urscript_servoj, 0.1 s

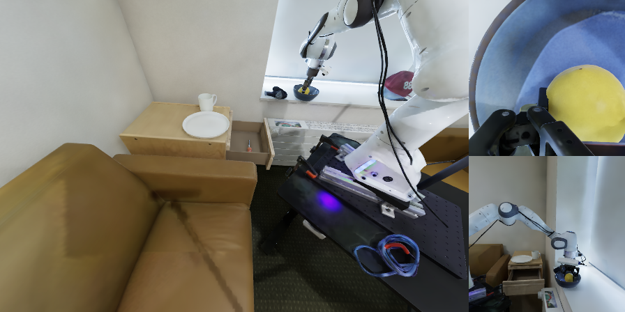R joints -21 54 -29 -83 31 130 -72, 526 -490 278, 1 0 -100, -20 98 0, 61. Camera 95 635 674, 49 -50 -72, -67 -74 6
servoj([-0.3606, 0.9486, -0.5020, -1.4456, 0.5397, 2.2663, -1.2529])
rq_move(82)

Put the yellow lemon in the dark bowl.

servoj([-0.3569, 0.9414, -0.5041, -1.4557, 0.5384, 2.2625, -1.2526])
rq_move(196)
